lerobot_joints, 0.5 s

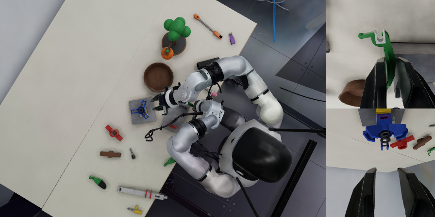R joints -99 -40 66 10 -61 -53 31, 346 44 171, 47 50 -73, -67 74 8, 25. L joints -108 13 -97 -18 1 40 -71, 205 -46 64, 23 8 -97, -22 97 3, 9. Camera 293 65 1083, 2 -3 -100, -83 -56 0
{"right_j1.pos": -98.9, "right_j2.pos": -39.7, "right_j3.pos": 65.6, "right_j4.pos": 10.2, "right_j5.pos": -61.3, "right_j6.pos": -52.6, "right_j7.pos": 31.1, "right_grip.pos": 31, "left_j1.pos": -108.5, "left_j2.pos": 12.9, "left_j3.pos": -97.4, "left_j4.pos": -17.8, "left_j5.pos": 0.8, "left_j6.pos": 40.1, "left_j7.pos": -71.4, "left_grip.pos": 12}

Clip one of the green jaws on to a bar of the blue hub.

{"right_j1.pos": -99.0, "right_j2.pos": -39.7, "right_j3.pos": 65.2, "right_j4.pos": 9.9, "right_j5.pos": -60.5, "right_j6.pos": -53.1, "right_j7.pos": 31.1, "right_grip.pos": 31, "left_j1.pos": -110.7, "left_j2.pos": 42.3, "left_j3.pos": -108.2, "left_j4.pos": -48.9, "left_j5.pos": 20.9, "left_j6.pos": 37.7, "left_j7.pos": -55.0, "left_grip.pos": 0}
